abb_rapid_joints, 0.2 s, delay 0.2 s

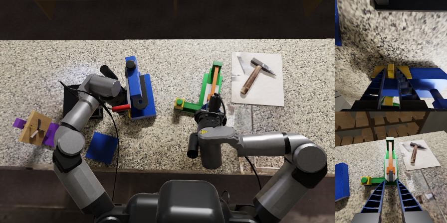R joints -111 -65 78 -132 -66 92 16, 433 -136 183, 71 -13 -69, -19 -98 -1, 32. L joints 76 158 73 -65 126 72 -28, 472 254 39, -1 -12 -99, 98 20 -4, 29. Camera 147 1 1083, 28 5 -96, 2 -100 -4
T_ROB_R: MoveAbsJ [-110.6,-64.9,78.0,-132.0,-66.2,91.7,16.5], vmax, fine, tool0;
T_ROB_R: g_MoveTo 31.6;
T_ROB_L: MoveAbsJ [76.1,158.3,73.0,-64.6,126.4,71.9,-27.5], vmax, fine, tool0;
T_ROB_L: g_MoveTo 29.0;

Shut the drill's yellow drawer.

T_ROB_R: g_MoveTo 32.3;
T_ROB_L: MoveAbsJ [75.8,158.8,73.1,-64.6,126.5,71.7,-27.8], vmax, fine, tool0;
T_ROB_L: g_MoveTo 29.7;
